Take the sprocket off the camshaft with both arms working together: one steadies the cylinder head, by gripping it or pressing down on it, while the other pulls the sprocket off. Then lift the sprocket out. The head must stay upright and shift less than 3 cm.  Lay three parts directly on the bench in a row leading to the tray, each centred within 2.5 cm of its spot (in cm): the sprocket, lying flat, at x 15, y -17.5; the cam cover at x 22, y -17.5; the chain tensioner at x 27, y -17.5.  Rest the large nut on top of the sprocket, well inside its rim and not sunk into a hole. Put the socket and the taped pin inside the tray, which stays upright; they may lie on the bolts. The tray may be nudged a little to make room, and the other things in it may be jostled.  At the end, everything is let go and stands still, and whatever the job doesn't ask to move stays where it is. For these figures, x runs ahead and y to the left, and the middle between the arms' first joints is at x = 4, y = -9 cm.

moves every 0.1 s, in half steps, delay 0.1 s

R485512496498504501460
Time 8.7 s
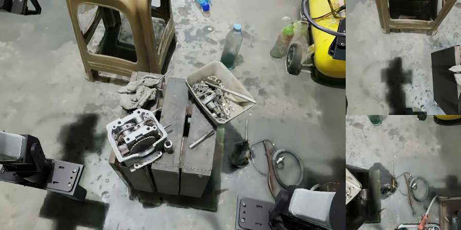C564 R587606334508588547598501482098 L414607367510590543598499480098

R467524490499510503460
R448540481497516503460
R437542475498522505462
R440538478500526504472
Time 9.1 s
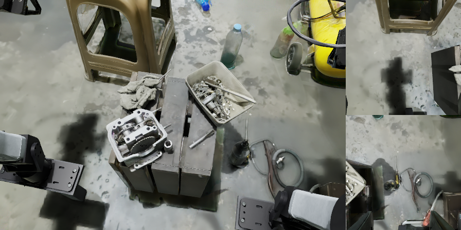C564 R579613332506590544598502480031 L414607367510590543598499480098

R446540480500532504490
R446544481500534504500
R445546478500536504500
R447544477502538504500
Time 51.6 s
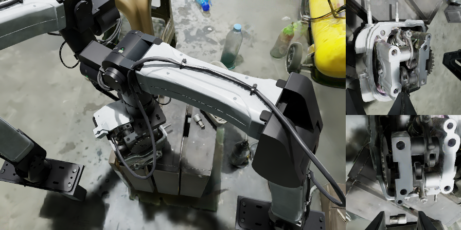C564 R483647315499600506452494587029 L468645330539581458542443429000

R489510468488496497500 L503506472483508496500
R489508470488498497500 L503504472483508496500
R489508470488498497500 L503504472484508498500
R495508472488498497500 L502502473486506497500
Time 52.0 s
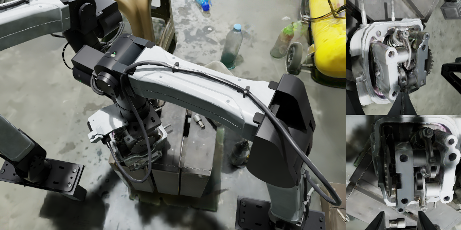C564 R480647313499600506450495586029 L469646329539580455539441429000

R500508474488500497500 L501500476487504499500
R503508477490500496500 L499498477487502499500
R504508479490502496500 L500498478487502499500
R504508479490502496500 L500498478487502499500
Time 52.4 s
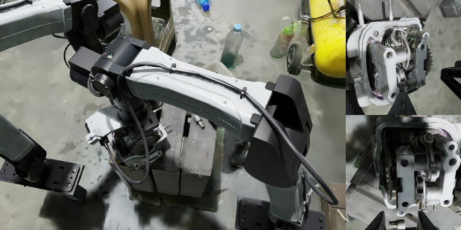C564 R480647313499600505449495586029 L469647329539579454538440429000

R502508480490500496500 L498498479489502500500
R503506481490500498500 L496498484492502501500
R501504487493500499500 L496498491
R501502493 L498498496
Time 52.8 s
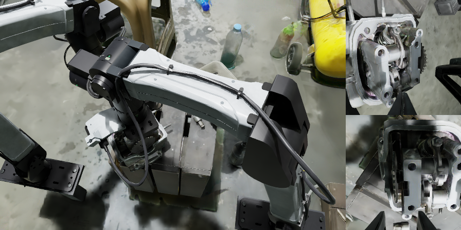C564 R480648311500600502449498586029 L469646326539577450537437431000

R501502497
R502502499
hold
hold
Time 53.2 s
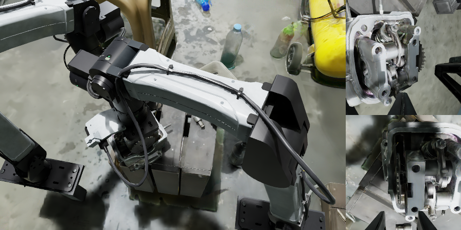C564 R480648310500600500450500586029 L469646326539577449537436432000

R502508499500500500486 L506516498
R501516497500500500486 L512530493500502500500
R503524497501500497492 L514544492500504500500
R501528497 L516546497
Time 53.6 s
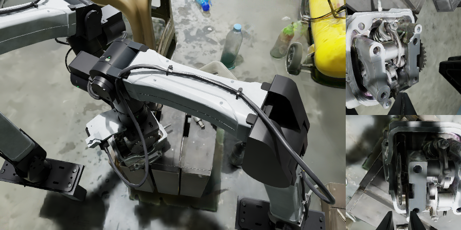C564 R481649309501600499450501586015 L469650323537576447536436432000

R497526499 L515542504
R496526502 L512538508506498498500
R496524502 L510534513505498496500
R496522502 L508534514505498496500
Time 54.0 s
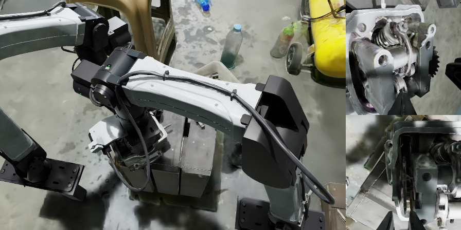C564 R481653309502600499450502586015 L470656323536576446535436432000

R496518502 L505530513506498498500
R495508504504498505500 L504530514506498498500
R495502504504498505500 L501536517509498501500
R496498506504498505500 L499542518510500502500
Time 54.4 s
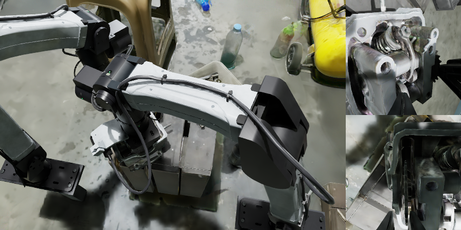C564 R481656308502600499450502586015 L471656322539574445535433435000

R497498503 L497548519510500504500
L493550520511502506500
L493546525516502506500
R501496502 L490542528518502507500
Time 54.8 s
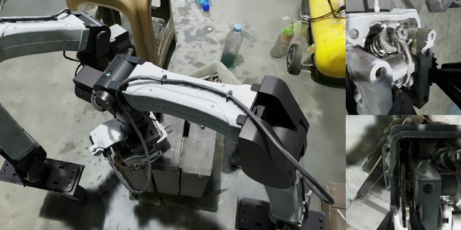C564 R480656308502600499450502586015 L472657321541570442534429438000

R501494502 L490542528519504509500
R501492502 L490542528521504508500
R499490503 L490542528521504508500
R499488503 L488542529519504509500
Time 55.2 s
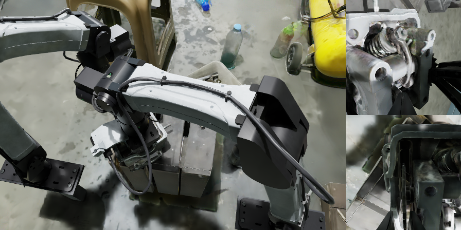C564 R480657308501600499450501586015 L472657321541570442534429438000

R501492502 L489542531519502509500
R501494502 L488542529521504508500
L490542528521504508500
L490542528519504509500
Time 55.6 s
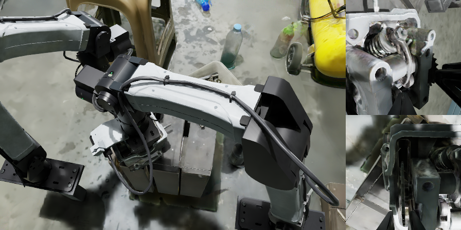C564 R480656309500600501449500586015 L472657321541570442534429438000

L490542528519504509500
L490542528521504508500
R500506500 L490542528521504508500
R500510500 L488542529519504509500
R500516500 L489542531519502509500
R500520500 L488542529521504508500
R500522500 L490542528521504508500
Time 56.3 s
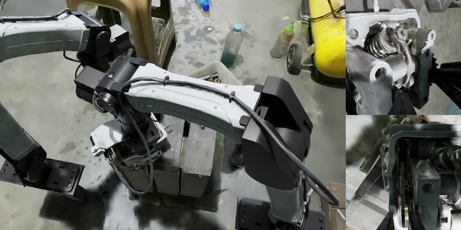C564 R481657309501600501449500586015 L472657321541570442534429438000

R498522501 L490542528519504509500
R498522501 L490542528519504509500
R498522501 L488542529521504508500
R498518501 L488542529521504508500
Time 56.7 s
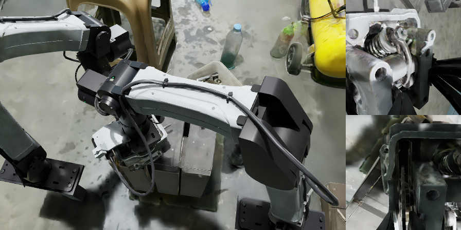C564 R481659309500600501449500586015 L472657321541570442534429438000

R500514500 L488542529519504509500
R500510500 L490542528519504509500
R498508501 L490542528521504508500
R498508501 L490542528521504508500
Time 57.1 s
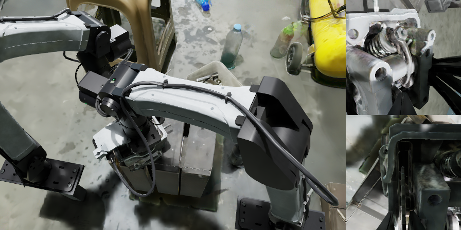C564 R481660308500600501449500586015 L472657321541570442534429438000

R498508501 L488542529519504509500
R498508501 L488542529519504509500
R498508501 L490542528519504509500
R498506501 L490542528521504508500
R498506501 L490542528521504508500
R498506501 L488542529519504509500
R501506502 L488542529519504509500
R498506501 L488542529521504508500
R498504501 L490542528521504508500
L490542528519504509500
L490542528519504509500
L488542529519504509500
L488542529521504508500
L490542528521504508500
L490542528519504509500
L490542528521504508500
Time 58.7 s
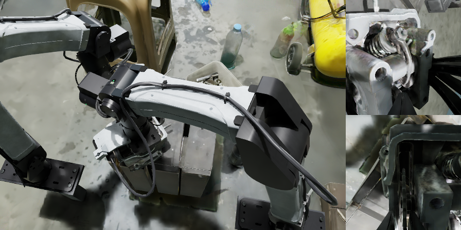C564 R481661308501600500449500586014 L472657321541570442534429438000

L488542529521504508500
L488542529519504509500
L488542529519504509500
L490542528521504508500
R499498503500502500486 L490542528521504508500
R499500503500502500486 L490542528519504509500
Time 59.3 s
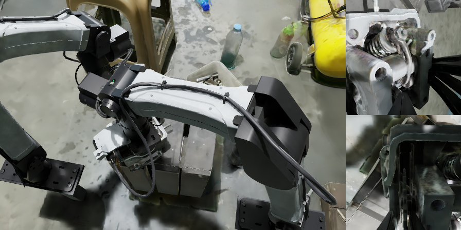C564 R480661309500600501449499586003 L472657321541570442534429438000

R504498498 L488542529519504509500
R505498496 L488542529521504508500
R503498497 L490542528521504508500
R503498497 L490542528519504509500
R506496493 L488542529519504509500
R509496490 L488542529521504508500
R510496487 L490542528521504508500
R513496484 L490542528519504509500
R516496480 L488542529519504509500
R516494476 L489542531521504508500
R516494476 L490542528521504508500
R517494478 L490542528519504509500
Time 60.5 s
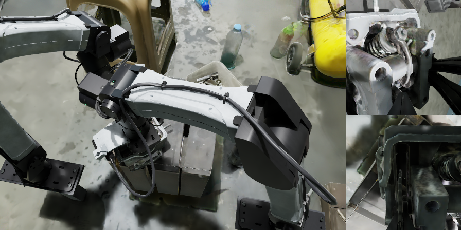C564 R480661309500600502449498586003 L472657321541570442534429438000

R515494478 L490542528519504509500
R515494478 L488542529521504508500
R515494478 L488542529521504508500
R515494478 L488542529519504509500
R516494480 L490542528519504509500
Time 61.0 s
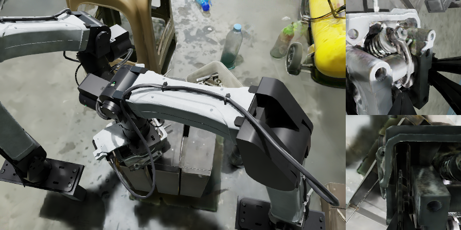C564 R481661308500600502450498586003 L472657321541570442534429438000

R511494485 L490542528521504508500
R509492490 L490542528519504509500
R509492490 L488542529519504509500
R509492490 L488542529519504509500
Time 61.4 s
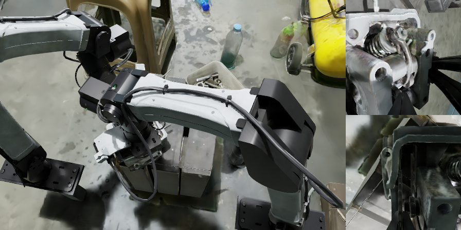C564 R481662307500600502449498586003 L472657321541570442534429438000

R509492490 L490542528521504508500
R509494492 L490542528521504508500
R509498492 L490542528519504509500
R510500493 L488542529519504509500
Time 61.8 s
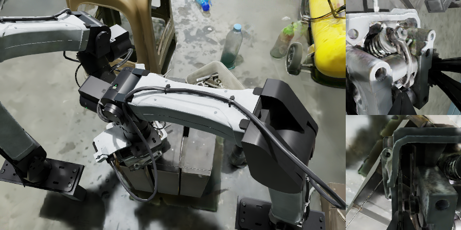C564 R481661307499600502450497586003 L472657321541570442534429438000

R510500493 L488542529521504508500
R509488496 L488542529521504508500
R506478499 L490542528519504509500
R506460499 L490542528519504509500
R505448502 L490542528519504509500
R506436504 L488542529521504508500
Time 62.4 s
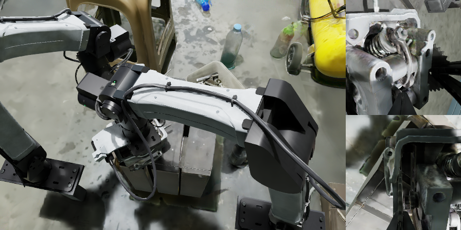C564 R481656307499600501449499586003 L472657321541570442534429439000

R506430504 L488542529521504508500
R516442497509508501498 L488522529521504508500
R515458500525514509498 L488502529521504508500
R523476499539522516498 L485474537521504508500
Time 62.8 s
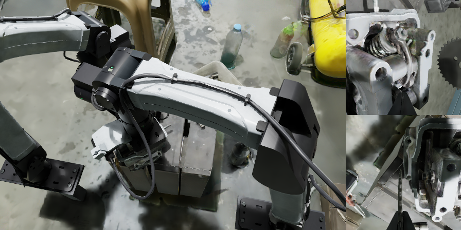C564 R487647301505600497451505587002 L472657321541570442534429439000

R527488502550530520498 L482446545521504508500
R499496524546526522498 L482450540518502507500
R490504537550530525498 L473452533523502503500
R487512545556534528498 L462458527528502503500
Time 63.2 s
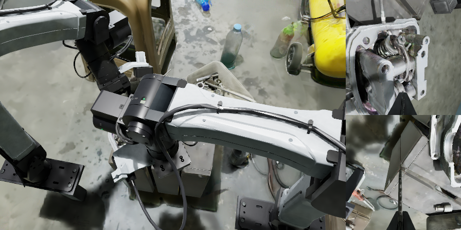C564 R498645293506600506458497591002 L472652326539574446534434433000

R504526546561538526498 L456452540541500500500
R504522550565538531498 L455446554552500495500
R500522565567540535498 L455450558557500495500
R497526571568542536498 L454454561557502495500
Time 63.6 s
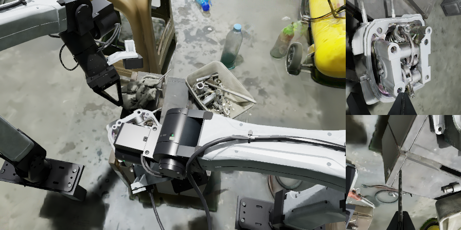C564 R509651292508596526472477593003 L465645331541582460533446423000

R498526572568542536498 L455458563558502497500
R496524571568542538498 L457458566559502496500
R485528567563536536498 L471466554549502497500
R475530563556530535498 L483476542536502498500
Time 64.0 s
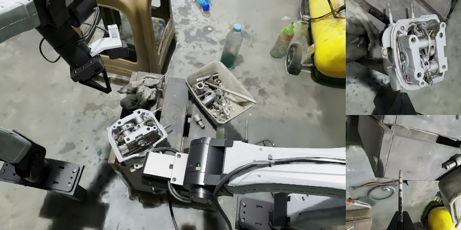C564 R520659295511589545487456589003 L459640337543587478532462413000

R462518558547522534498 L494484531523500499500
R450516552538514534498 L495488530520498500500
R442512547533510532498 L497488528517498499500
R440514543528506529498 L497488528517498499500
